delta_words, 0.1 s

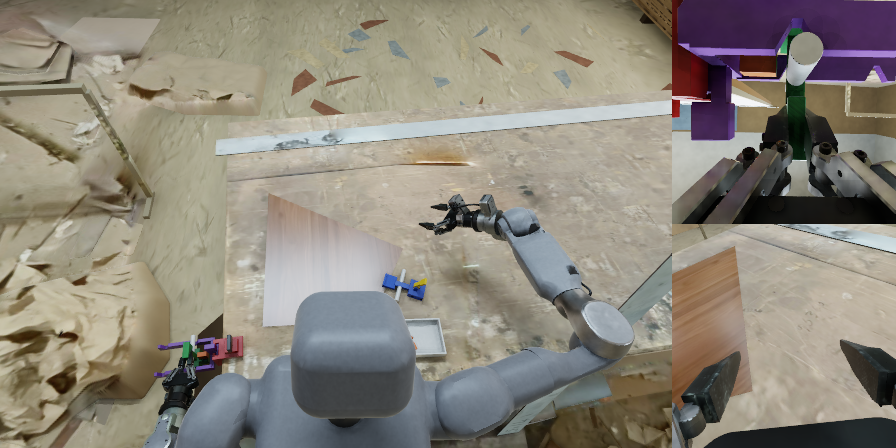R 329 994 735, -69 54 49, 58 -1 82, 87. L -406 1115 309, -13 42 90, -99 1 -14, 12. Camera 1141, 2 82 57, 100 -2 0

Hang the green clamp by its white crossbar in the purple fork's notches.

R right 0 close 1 L right 2 down 8 tipaway 0 close 12
